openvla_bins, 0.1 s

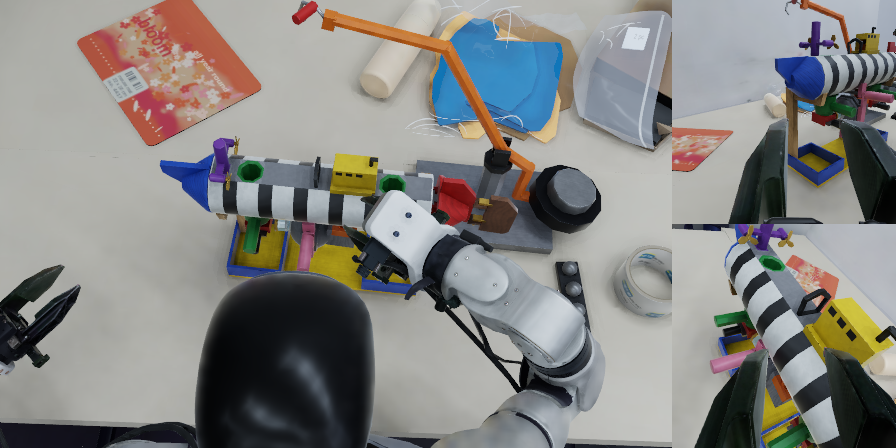R 24 -6 745, -68 -39 61, 57 -81 11, 29. L -294 63 775, 71 -69 16, 69 63 -36, 28. Camera 893, 0 -50 -87

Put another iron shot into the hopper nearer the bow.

134 131 130 128 130 135 131 128 128 128 128 128 128 87
